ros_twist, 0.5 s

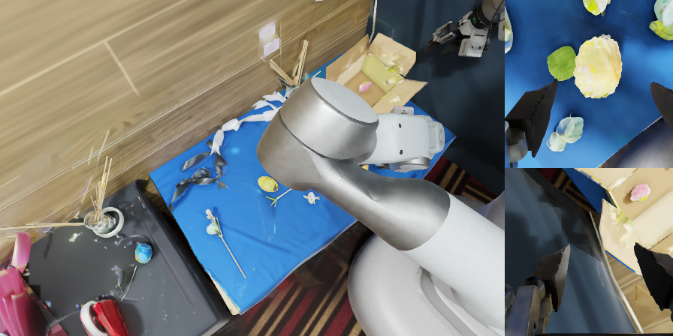R 444 -339 225, 38 -5 -92, 58 79 20, 54. L 335 8 84, 23 -14 -96, -72 -69 -7, 75. Camera 192 471 897, 38 -22 -90, -61 -79 -6

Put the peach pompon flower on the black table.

right_twist: {linear: {x: 0.000, y: 0.000, z: 0.000}, angular: {x: 0.00, y: 0.00, z: 0.00}}
right_gripper: {position: 0.054}
left_twist: {linear: {x: 0.011, y: -0.004, z: -0.047}, angular: {x: 0.00, y: 0.00, z: 0.00}}
left_gripper: {position: 0.075}
